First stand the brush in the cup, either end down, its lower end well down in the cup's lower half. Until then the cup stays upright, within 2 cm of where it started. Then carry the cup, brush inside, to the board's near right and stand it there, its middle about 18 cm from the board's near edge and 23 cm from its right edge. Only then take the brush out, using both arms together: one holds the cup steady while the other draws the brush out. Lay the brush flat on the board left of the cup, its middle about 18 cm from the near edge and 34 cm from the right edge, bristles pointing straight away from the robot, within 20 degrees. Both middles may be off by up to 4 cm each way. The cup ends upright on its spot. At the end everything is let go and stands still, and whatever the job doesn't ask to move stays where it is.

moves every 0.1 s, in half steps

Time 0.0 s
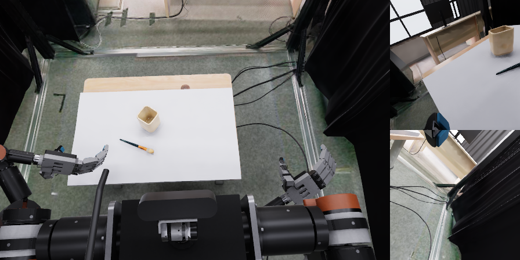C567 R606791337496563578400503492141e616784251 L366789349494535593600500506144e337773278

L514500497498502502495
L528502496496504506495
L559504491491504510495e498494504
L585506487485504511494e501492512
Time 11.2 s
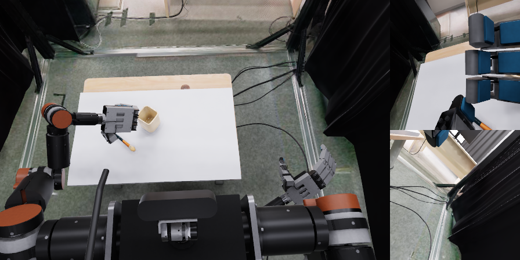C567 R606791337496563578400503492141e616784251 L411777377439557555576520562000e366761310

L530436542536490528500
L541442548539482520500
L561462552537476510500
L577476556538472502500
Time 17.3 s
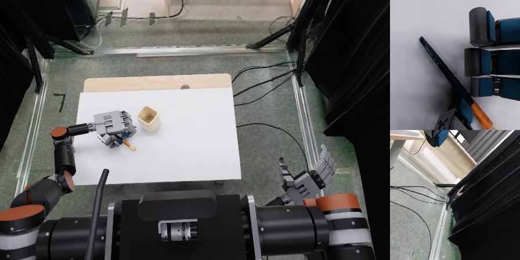C567 R606791337496563578400503492141e616784251 L410819372495600499568504574000e370767305

L500486500
L500476500
L500468500
L500474500
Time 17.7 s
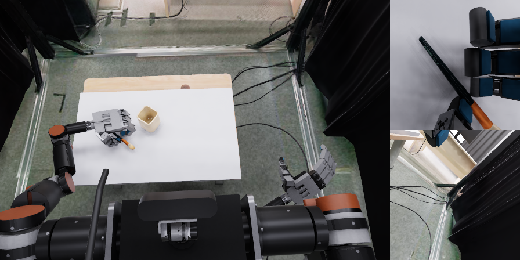C567 R606791337496563578400503492141e616784251 L410814372495600499567504574000e370768304

L500480500
L502490500
hold
hold
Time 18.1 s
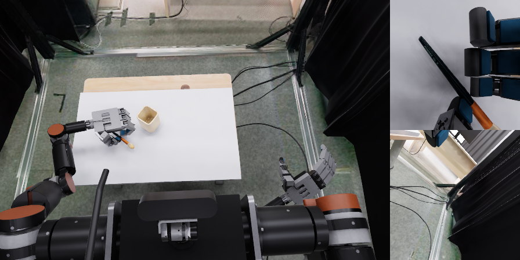C567 R606791337496563578400503492141e616784251 L410812372495600499567504574000e371769304

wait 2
L500506500
L500512500
L500520500
L500528500
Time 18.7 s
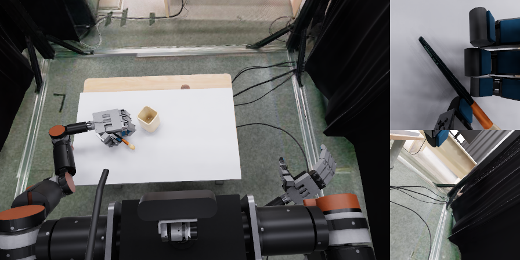C567 R606791337496563578400503492141e616784251 L410816372495600500568504574000e371768304

L500524500
L500516500
L500506500
hold
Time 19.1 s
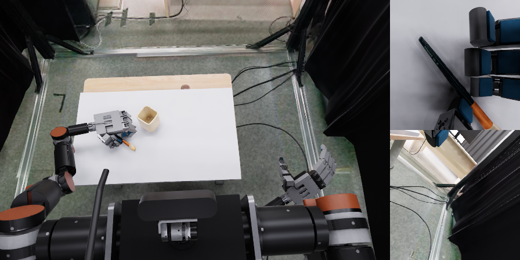C567 R606791337496563578400503492141e616784251 L410819372495600500568504574000e370768305

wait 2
L500502500
L500504500
L500502500500500500514
L500500500500500500514
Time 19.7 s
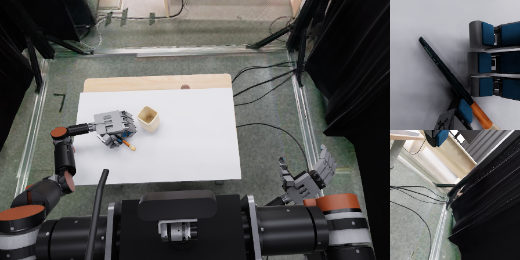C567 R606791337496563578400503492141e616784251 L411819372495600500568504574008e370768305

L500500500500500500509
hold
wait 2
L500502500
L498504500
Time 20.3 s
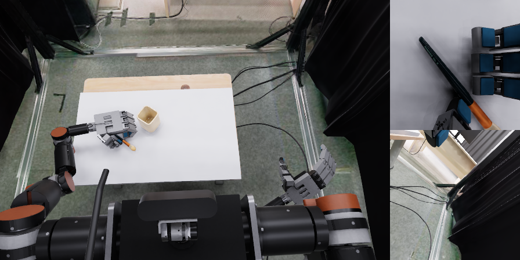C567 R606791337496563578400503492141e616784251 L411819372495600499568504574013e370768305

hold
L500504500
hold
hold
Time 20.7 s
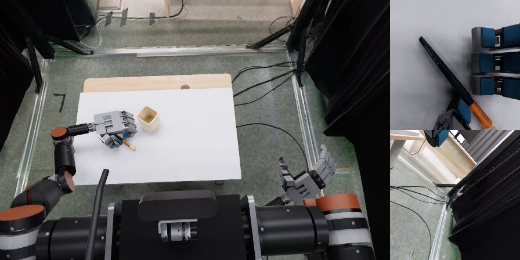C567 R606791337496563578400503492141e616784251 L411820372495600499568504574013e370768305

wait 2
L500498502500500502505
L500494502500500502505
L500498500500500500496
L500502498500500500495
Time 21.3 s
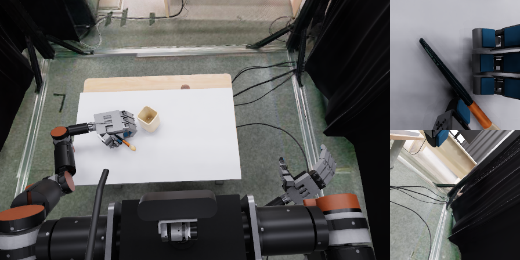C567 R606791337496563578400503492141e616784251 L410819372494600499567504574012e370768305

L500504500
L500504500
L500502500
L500502500
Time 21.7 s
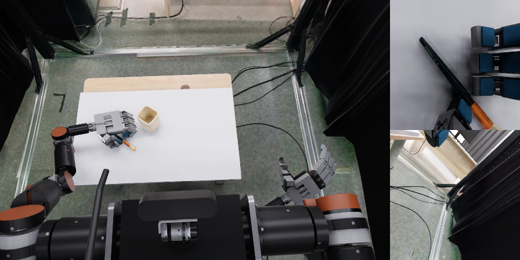C567 R606791337496563578400503492141e616784251 L410820372494600499567504574010e370768305

hold
hold
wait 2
L500502500500500500489
L500502500500500500489
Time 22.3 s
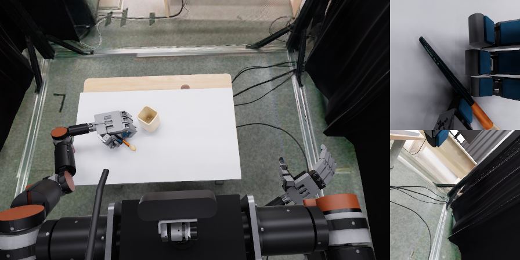C567 R606791337496563578400503492141e616784251 L410820372494600499567504574000e370768305

hold
hold
hold
hold
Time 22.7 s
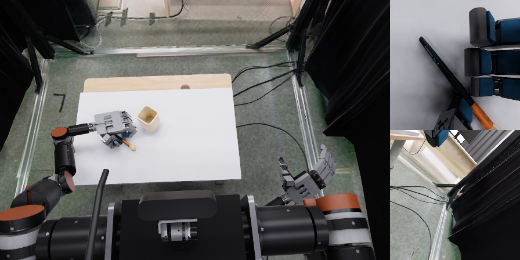C567 R606791337496563578400503492141e616784251 L410820372494600499567504574000e370768305

hold
L500492500
L500486500
L500476500
L500468500
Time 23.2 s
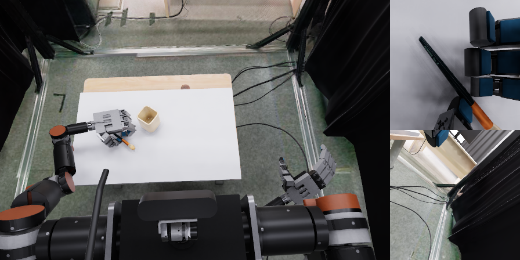C567 R606791337496563578400503492141e616784251 L410816372494600499567505574000e370768305

L500474500
L500480500
L500490500
hold
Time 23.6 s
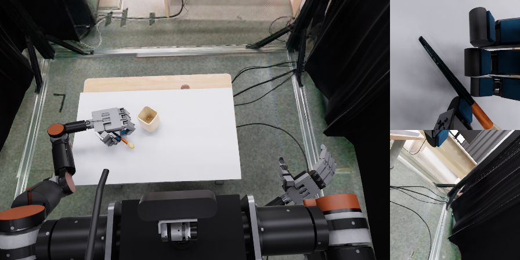C567 R606791337496563578400503492141e616784251 L410812372494600499567504574000e370769304

hold
hold
L498494500502504502500
L496488502504506506500
L490472507509512517500
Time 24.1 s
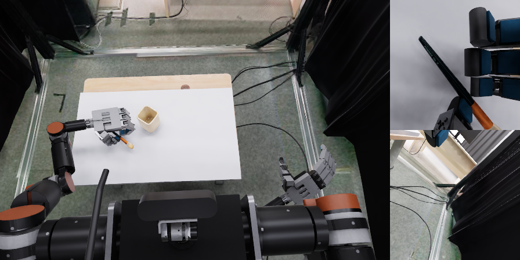C567 R606791337496563578400503492141e616784251 L409810372490599502570506571000e370767305

L485460509513516523500
L483446513516520529500
L479436515518526537500
L479430519522526541500
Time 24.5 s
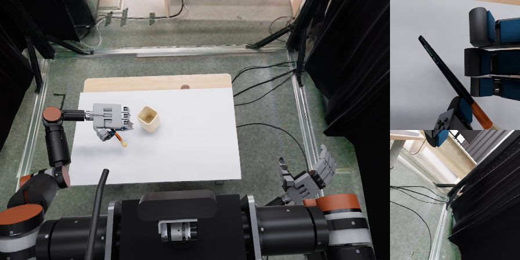C567 R606791337496563578400503492141e616784251 L406798375468593517579516560000e368761310

L483428521524522543500
L489430519523518545500
L493430520523516545500
L501432522526512544500
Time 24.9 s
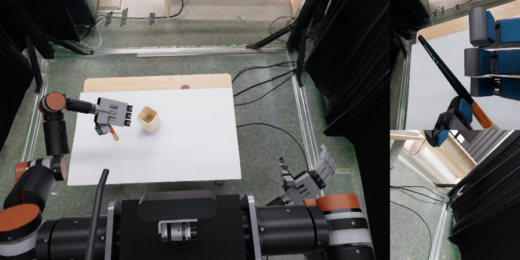C567 R606791337496563578400503492141e616784251 L403784379443573537577533554000e368753316

L509432523530508544500
L521436523534504540500
L531440526538500536500
L545452527545492525500
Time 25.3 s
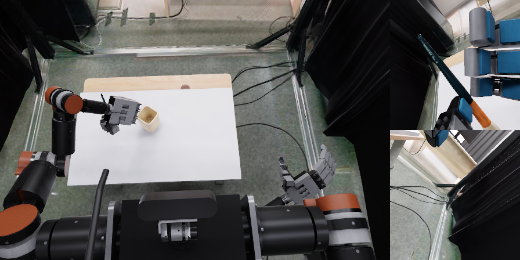C567 R606791337496563578400503492141e616784251 L408771384426542553567538564000e373749318

L557460527549490513500
L569476524548488499500
L579486525549484489500
L593498527539484488500
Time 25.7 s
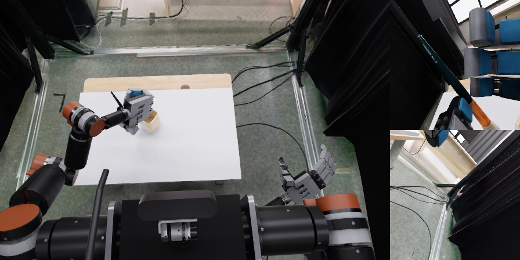C567 R606791337496563578400503492141e616784251 L423766391420523555558510581000e381756313

L603504528531486490500
L591506525520490499500
L575508520508492506500
L553504515504496506500
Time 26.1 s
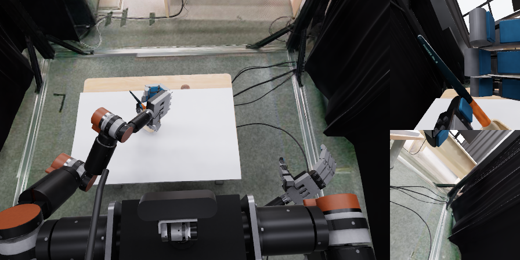C567 R606791337496563578400503492141e616784251 L440767396415516551551500586000e396757310

L534502508502498504500e515476513
L514500505e497482512
L502496504
hold
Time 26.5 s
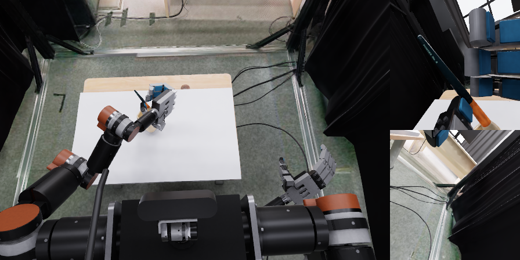C567 R606791337496563578400503492141e616784251 L444767397415515550551500586000e397755311

hold
L502506500500504500500
L502512498502506500500
L500530498502506500500
L502544498500508502500e472512496
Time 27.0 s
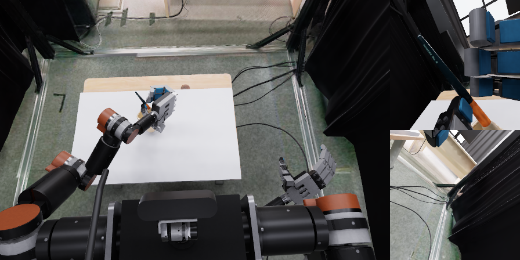C567 R606791337496563578400503492141e616784251 L444771397417514554555499584000e395757310

L500556498e474514495
L498562500
L498560498
L498552498
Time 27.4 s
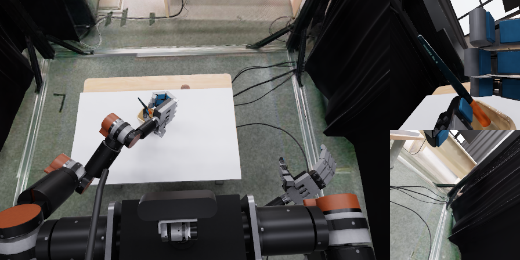C567 R606791337496563578400503492141e616784251 L444783397418514555556500583000e391761308

L500538500
L500526498
L500514498
L500508500
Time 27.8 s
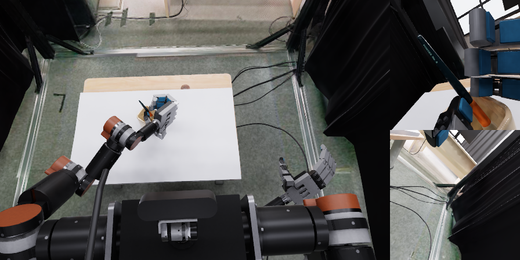C567 R606791337496563578400503492141e616784251 L444788397418514555556500583000e391763306

L500504500500500500518
L500502500500500500518e494494508
L500500500500500500511e494494508
hold
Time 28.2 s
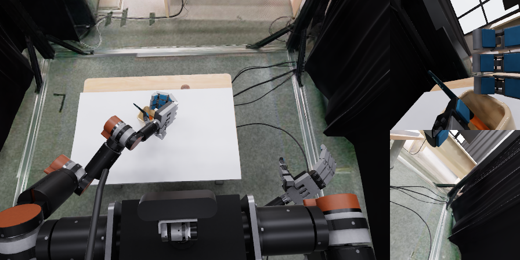C567 R606791337496563578400503492141e616784251 L444788397418514555556500583016e390762307

hold
hold
hold
hold
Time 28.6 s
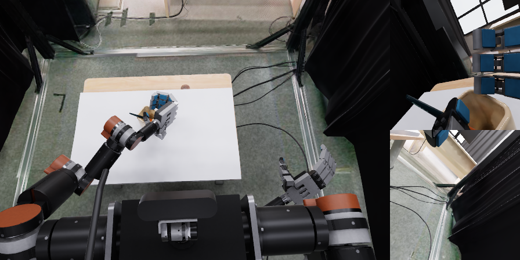C567 R606791337496563578400503492141e616784251 L444788397418514555556500583016e390762307

hold
hold
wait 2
L498496498500498498510
L496492494500498494510
